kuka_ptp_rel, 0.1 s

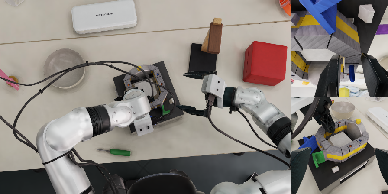R joints -65 -89 77 -7 80 -14 41, 290 -102 152, 33 89 -32, 93 -36 -1, 82. L joints -115 39 -104 -10 7 9 -61, 306 34 90, 36 8 -93, -22 97 0, 27. Camera 93 22 938, 24 -3 -97, -12 -99 0

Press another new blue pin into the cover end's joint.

R: GRIP(82.6)
L: PTP_REL {A1 -1.77, A2 0.86, A3 0.86, A4 0.20, A5 -1.46, A6 -1.45, A7 -1.30}
L: GRIP(27.3)
